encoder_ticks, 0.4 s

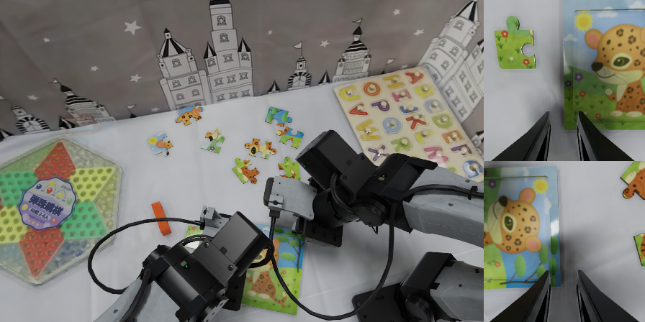R joints 32 67 31 -35 -12 -30, 173 -78 41, 16 34 -93, 90 -43 0, 28. L joints -57 63 31 -47 -7 -31, 119 84 40, 21 -9 -97, -43 -90 -1, 28. Camera 7 67 684, 43 -11 -90, -25 -97 0
2417,2811,2397,1652,1913,1707,28,1396,2765,2402,1512,1964,1694,28

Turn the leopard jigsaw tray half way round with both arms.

2491,2907,2429,1641,1977,1764,27,1298,2691,2295,1600,1889,1609,26
